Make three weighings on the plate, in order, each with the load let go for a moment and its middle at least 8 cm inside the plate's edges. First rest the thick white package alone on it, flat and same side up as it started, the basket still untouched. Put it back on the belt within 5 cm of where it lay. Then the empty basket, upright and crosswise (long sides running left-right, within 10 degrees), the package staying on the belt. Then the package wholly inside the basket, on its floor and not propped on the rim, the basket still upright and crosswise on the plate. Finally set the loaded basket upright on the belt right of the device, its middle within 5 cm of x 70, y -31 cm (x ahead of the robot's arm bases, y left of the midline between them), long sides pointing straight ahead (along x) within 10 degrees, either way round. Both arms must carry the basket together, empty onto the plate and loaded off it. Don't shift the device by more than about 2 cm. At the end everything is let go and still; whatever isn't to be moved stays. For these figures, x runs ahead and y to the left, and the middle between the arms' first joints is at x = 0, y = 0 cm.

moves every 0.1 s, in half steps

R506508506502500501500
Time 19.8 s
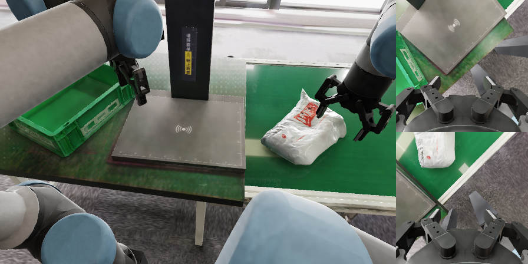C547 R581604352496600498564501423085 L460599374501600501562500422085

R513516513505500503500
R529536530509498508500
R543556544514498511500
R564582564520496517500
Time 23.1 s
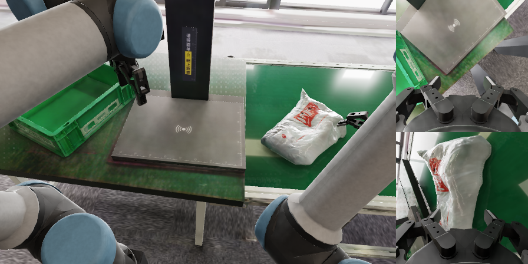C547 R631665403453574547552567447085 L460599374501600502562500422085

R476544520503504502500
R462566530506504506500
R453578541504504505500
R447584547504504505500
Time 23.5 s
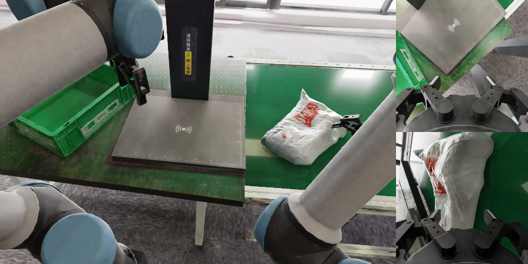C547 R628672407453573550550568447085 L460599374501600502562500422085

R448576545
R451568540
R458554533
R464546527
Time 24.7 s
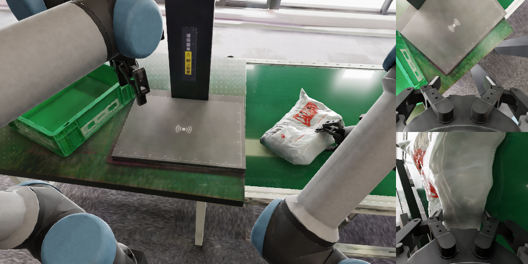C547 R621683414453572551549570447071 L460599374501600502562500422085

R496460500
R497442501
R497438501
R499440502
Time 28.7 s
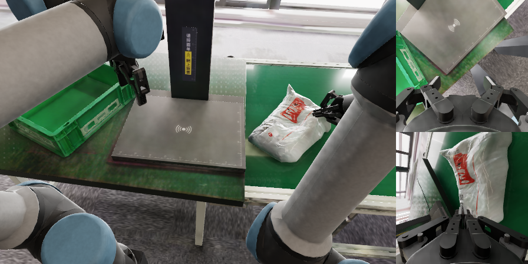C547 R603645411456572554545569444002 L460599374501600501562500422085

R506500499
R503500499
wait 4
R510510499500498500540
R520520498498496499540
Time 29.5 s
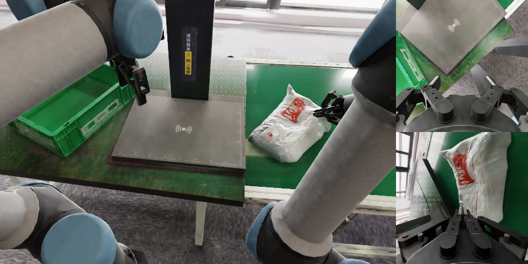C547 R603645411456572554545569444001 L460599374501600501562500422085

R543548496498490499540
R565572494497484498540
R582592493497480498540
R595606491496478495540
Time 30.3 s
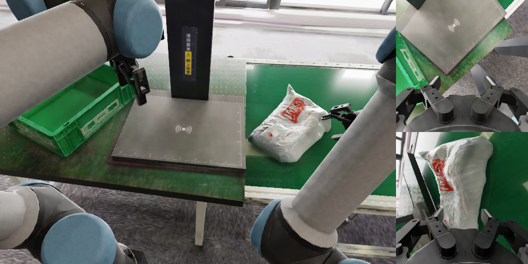C547 R619663409451574546554567449078 L460599374501600501562500422085

R515520498498496499511
R508510498
R503506499
hold
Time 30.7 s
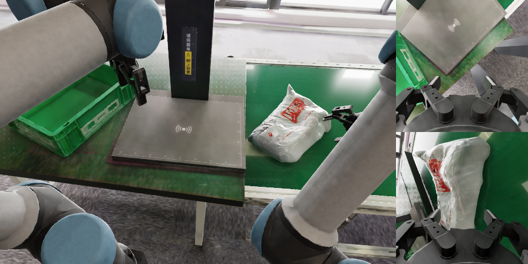C547 R621664409451574545554567449085 L460599374501600501562500422085

hold
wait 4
R494508506
R489518510502500501500
R477544521502498504500
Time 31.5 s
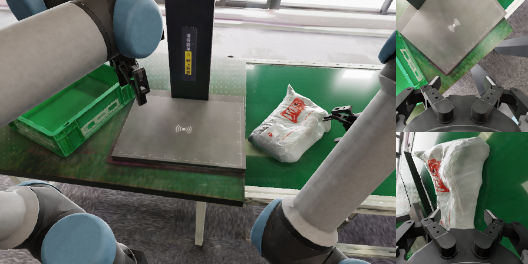C547 R621665410451574545555567449085 L460599374501600501562500422085

R466568531506498506500
R454582540506498506500
R448588545504498505500
R447580543
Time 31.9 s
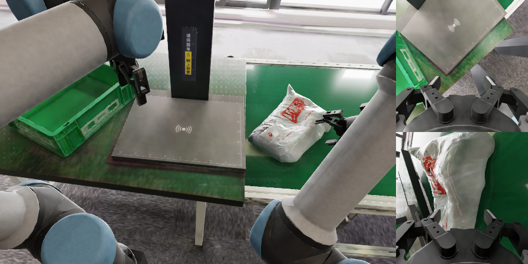C547 R617674414449573547554569451085 L460599374501600501562500422085

R451570537
R458556533
R466546528
R476530520499500502460
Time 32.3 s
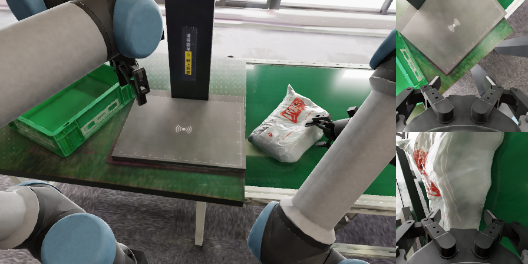C547 R612681418449572547553569451085 L460599374501600501562500422085

R484518514499500502460
R490508508500500500460
R493502503
R496500502502500501460
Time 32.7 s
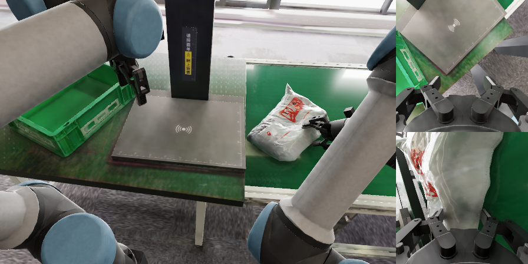C547 R610683419449572547553569451070 L460599374501600501562500422085

R497498501502498501460
R496490500500498500460
R496480500499500502460
R498460499
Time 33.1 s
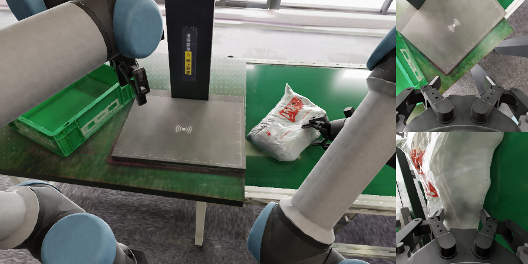C547 R610682419448572546553569452069 L460599374501600501562500422085

R500442500
R500438500
R502438501
R502452501
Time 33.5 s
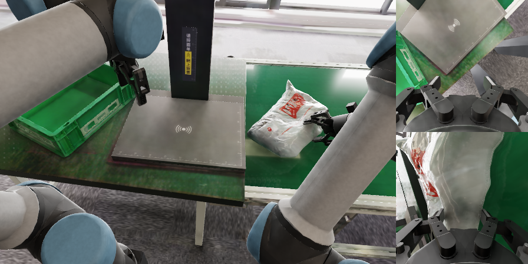C547 R610677419448572546553570451069 L460599374501600501562500422085

R502466501
R502478501
R503486502
R503490502
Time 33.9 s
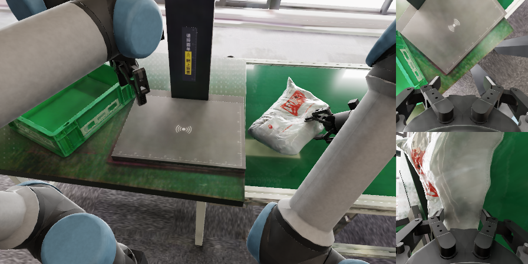C547 R610673419448572546553570451069 L460599374501600501562500422085

R502494501
hold
hold
hold
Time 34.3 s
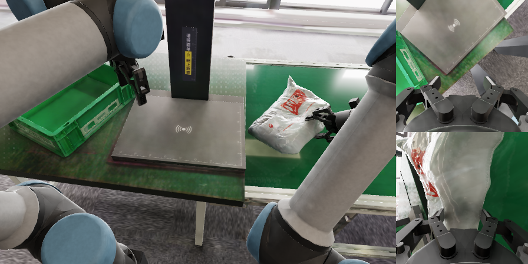C547 R610672419448572546553569451068 L460599374501600501562500422085

R500504500
R500504500
R500504500
R500504500
R500504500
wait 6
R511506497
R520514494
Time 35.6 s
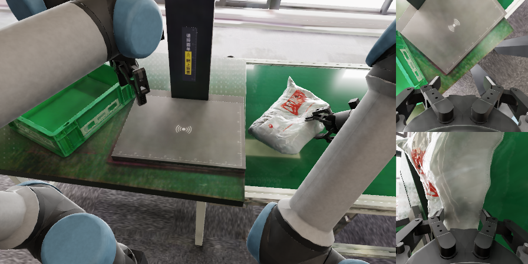C547 R610673419448572546553569451068 L460599374501600501562500422085

R536528492
R548542488
R545548488
R538550488
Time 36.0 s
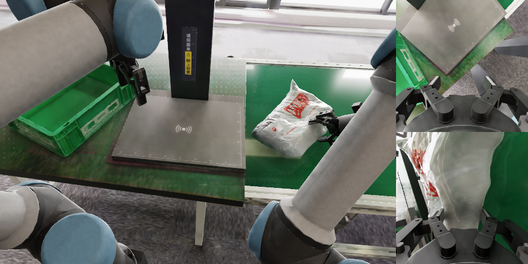C547 R615677418448572547553570451068 L460599374501600501562500422085

R526538493500500500517
R515526495501500498517
R509516496501500498517
R507508497501500498517
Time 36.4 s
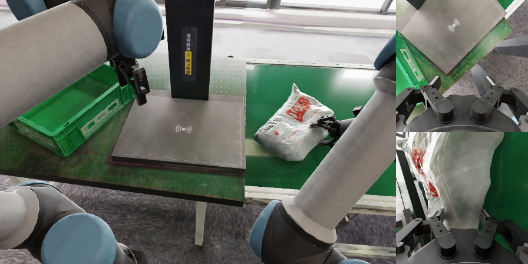C547 R617681418448572547553570451075 L460599374501600501562500422085

R504504498500500500517
R502504497
R502502497
hold
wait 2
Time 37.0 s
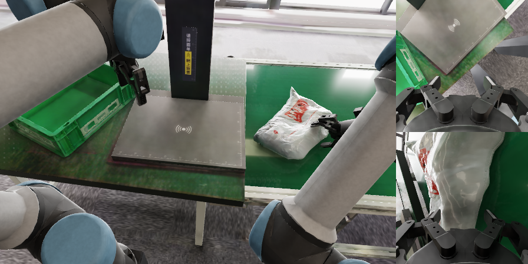C547 R617681418448572547553570451085 L460599374501600501562500422085

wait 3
R491506511
R484514518
R478520524
R474526526
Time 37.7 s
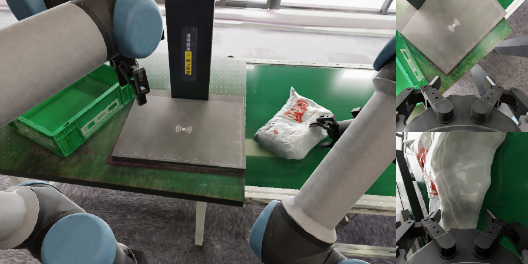C547 R616683419448572547553570451085 L460599374501600501562500422085

R477520521501500498460
R483514515501500498460
R489508510501500498460
R493502507
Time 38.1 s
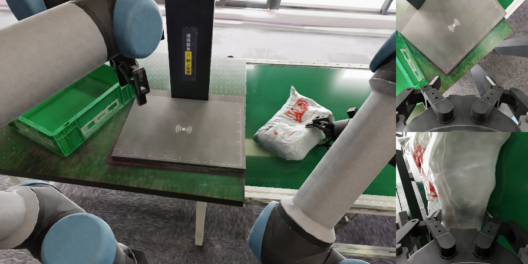C547 R614684421449572547553569451075 L460599374501600501562500422085

R495500504500500500460
R494500501500500500460
R497490501500500500460
R500480500500500500460
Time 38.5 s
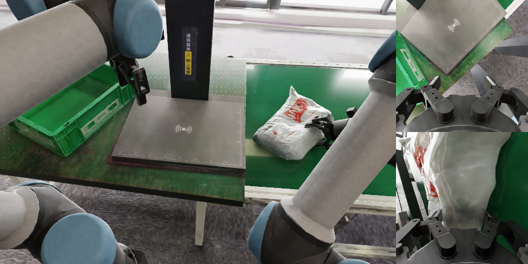C547 R614684421449572547553569451073 L460599374501600501562500422085

R503460499
R504442498
R506436499
R506438499
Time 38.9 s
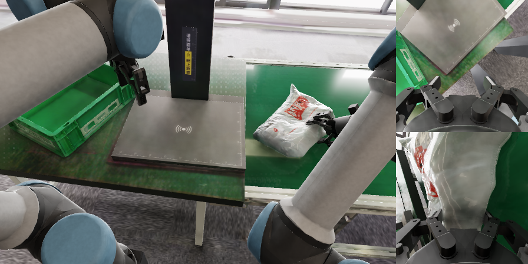C547 R614680421449572547553569451073 L460599374501600501562500422085

R507452500
R507466500
R507478500
R507484500
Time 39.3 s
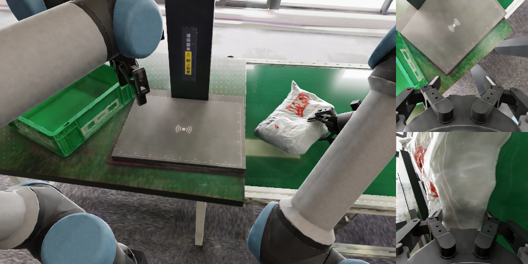C547 R614676421448572547553569451073 L460599374501600501562500422085

R507488500
R507490500
R504494500
R504496500
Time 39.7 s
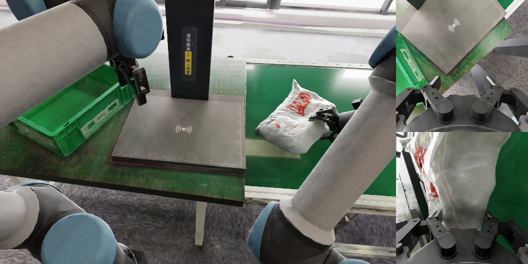C547 R615674421449572547553569451073 L460599374501600501562500422085

hold
hold
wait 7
R497488501
R497472501
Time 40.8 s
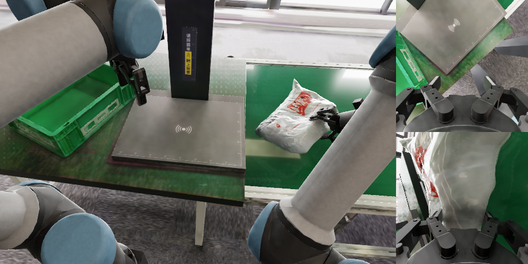C547 R615674421449572547553569451072 L460599374501600501562500422085

R497434501
R496398500
R478360493500502500490
R460332489500504500490
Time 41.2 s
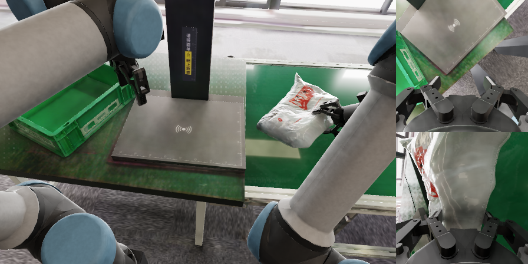C547 R614664421449572547553569451072 L460599374501600501562500422085

R419342478500510500490
R384360467500516500490
R339402456500522500490
R308438448500526500490
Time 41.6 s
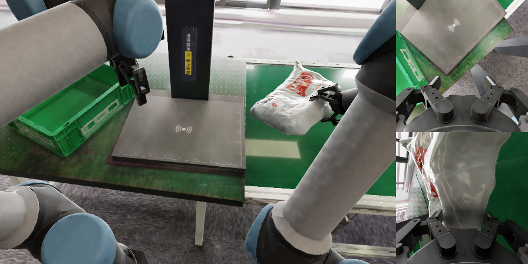C547 R602647418452572550550569448072 L460599374501600501562500422085

R286466441500528500490
R274482436500530500490
R267492434500532500490
R264496432500532500490
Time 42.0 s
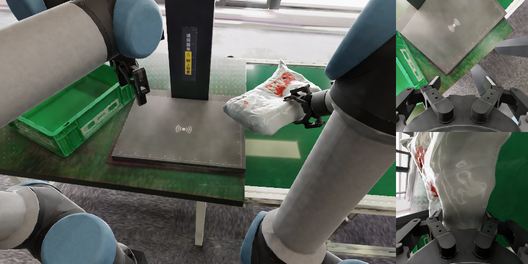C547 R580644412458572555544569443072 L460599374501600501562500422085

R263496434502532501490
R261496433502532501490
R263496434502534501490
R263496434502534501490
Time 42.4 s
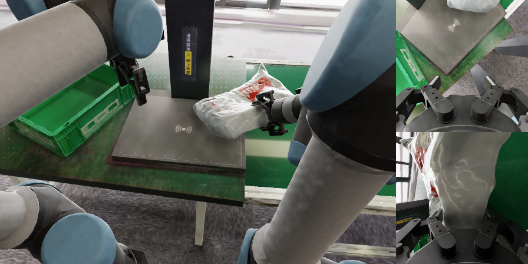C547 R548644404467573560535569437072 L460599374501600501562500422085

R263496434502534501490
R263496434502534501490
R269498435502532501490
R275498437502532501490
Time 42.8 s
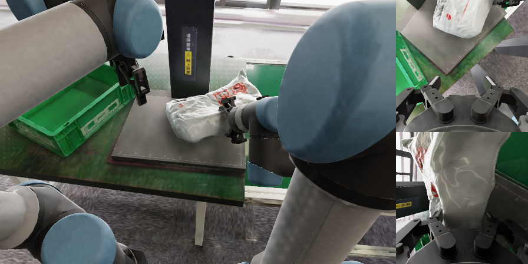C547 R520644397475573564526569432071 L460599374501600501562500422085

R307508447502526501490
R336518456502522501490
R387536469502516501490
R427552480502510501490
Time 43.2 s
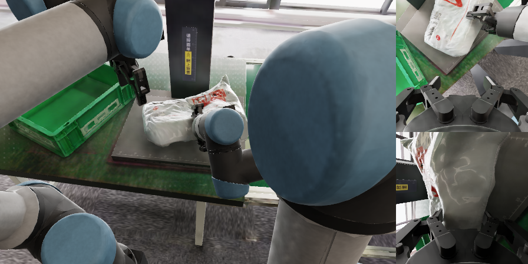C547 R499646391481572566519569430071 L460599374501600501562500422085

R460552489
R480550494
R490536496500502500514
R497524498500500500514
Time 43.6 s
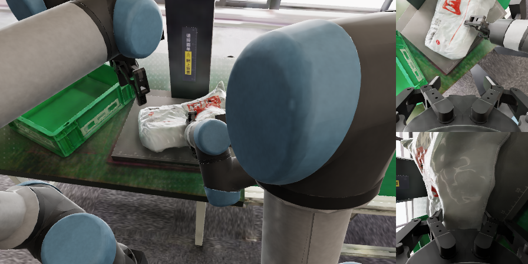C547 R496651391482572567518569430071 L460599374501600501562500422085

R498514499500500500514
R499506497500500500514
R499504497500500500514
hold
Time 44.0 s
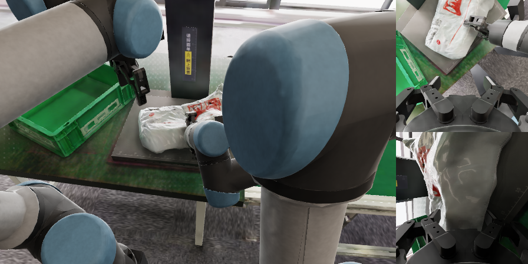C547 R496653391482572567518570430085 L460599374501600501562500422085

hold
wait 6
R503490492
R505480484
R511454464
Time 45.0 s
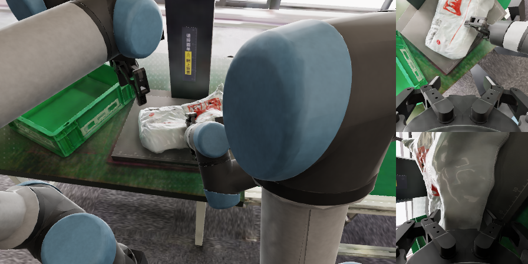C547 R496652389482572567518569430085 L460599374501600501562500422085

R515430446
R519410432
R520398423
R518408431
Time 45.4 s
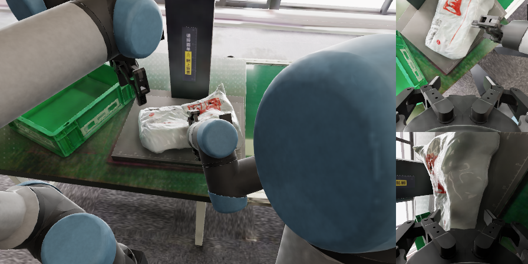C547 R498643382482572567518569430085 L460599374501600501562500422085

R516422441
R511446460
R506466475
R504482486
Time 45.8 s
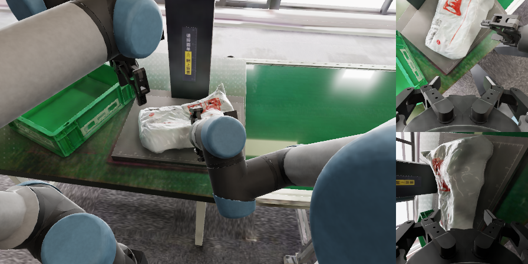C547 R499636377482572567518569430085 L460599374501600501562500422085

R501490494
R499494497
R501496498
hold
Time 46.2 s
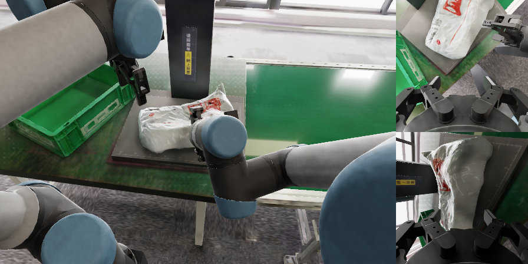C547 R499635376482572567518569430085 L460599374501600501562500422085

hold
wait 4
R497512508
R495522516
R489548536
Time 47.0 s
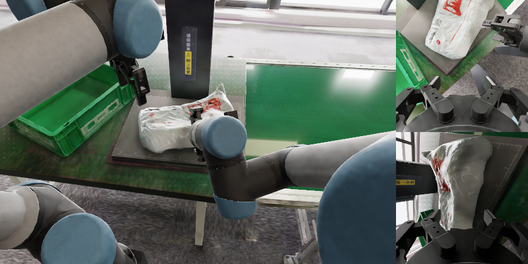C547 R499636377482572567518569430085 L460599374501600501562500422085

R484570551500502500500
R480584565
R479592574
R481584571
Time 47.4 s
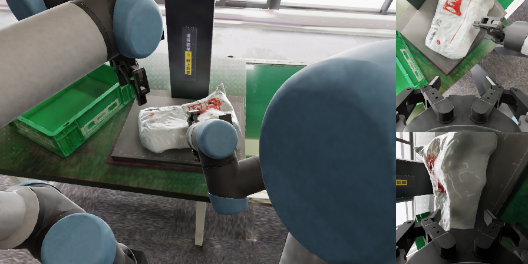C547 R497645383483572567518569430085 L460599374501600501562500422085

R483572565
R487558555
R489546547
R493532533500502500460
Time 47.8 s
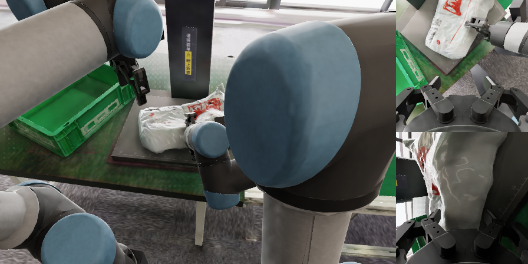C547 R495653390483572567517569430085 L460599374501600501562500422085

R495518523500502500460
R498510515500502500460
R499502509
R500500507502502501460
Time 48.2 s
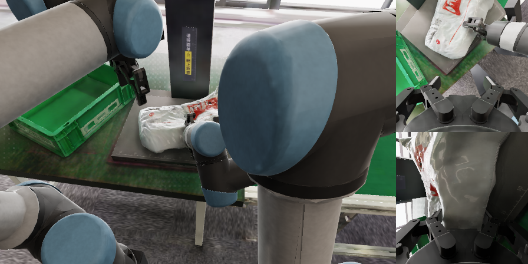C547 R495654391483572567517569430074 L460599374501600501562500422085

R500500504500500500460
R500490504500500500460
R500480504500500500460
R501460503
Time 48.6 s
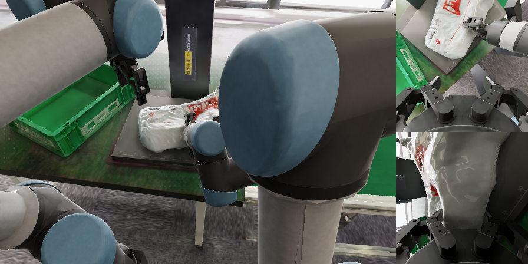C547 R495654392483572567517569430073 L460599374501600501562500422085

R501442503
R501438503
R501440503
R500454504
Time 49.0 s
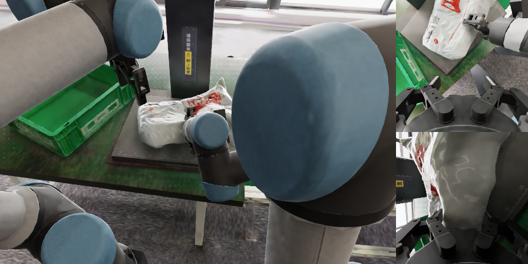C547 R495648391483573567517569429073 L460599374501600501562500422085

R500468504
R500480504
R500488504
R501492503
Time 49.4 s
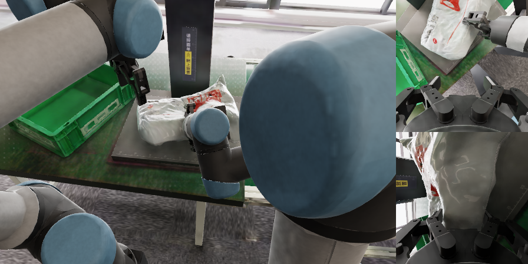C547 R495645392483573567517569429073 L460599374501600501562500422085

R501494503
R501496503
hold
hold
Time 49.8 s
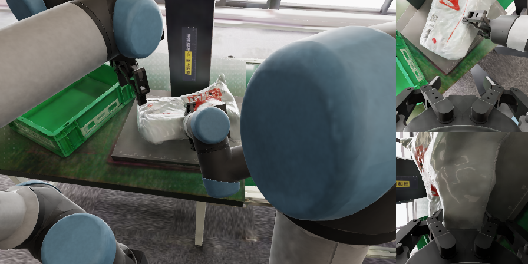C547 R495644392483572567517569430072 L460599374501600501562500422085

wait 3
R515502502
R530502505500496500490
R569502510500492500490
R605502514500488500490
R652500522500482500490
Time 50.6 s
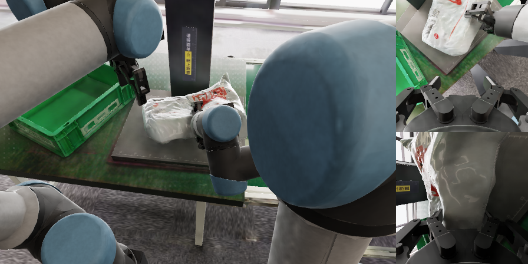C547 R502644394481572567519569430072 L460599374501600501562500422085

R687500525500478500490
R713500530500476500490
R726500531500474500490
R732502532500472500490
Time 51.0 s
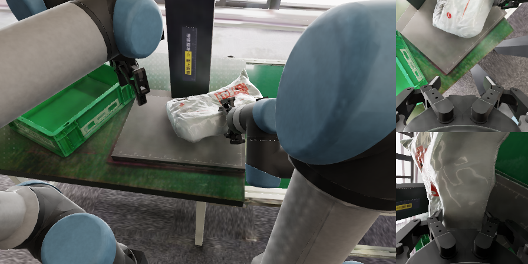C547 R526644398475572564526569432072 L460599374501600501562500422085

R737502533502472501490
R738500534502472501490
R738500534502472501490
R740498535502472501490
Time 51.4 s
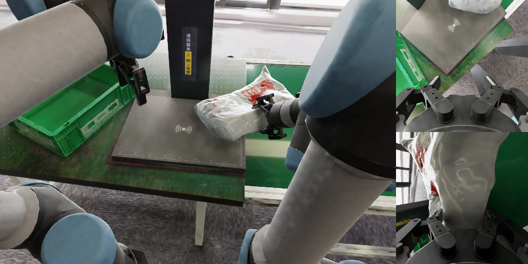C547 R555645403468573561534569436072 L460599374501600501562500422085

R739498537502472501490
R741498538502472501490
R740498540502472501490
R738504538501474503490
